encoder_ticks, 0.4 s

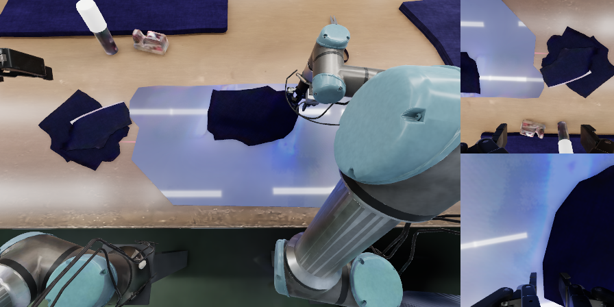R joints 81 -68 110 -131 -90 0, 562 -270 30, -1 0 -100, 17 99 0, 30. L joints 73 -127 112 -104 -82 -16, 371 373 422, 50 -1 -87, -2 100 -2, 87. Camera 77 -2 756, 38 0 -93, -1 -100 0
2966,1272,3299,552,1023,2053,30,2877,602,3324,866,1114,1861,87

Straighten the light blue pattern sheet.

2873,1132,3327,664,1023,1982,30,2877,602,3324,866,1114,1861,87
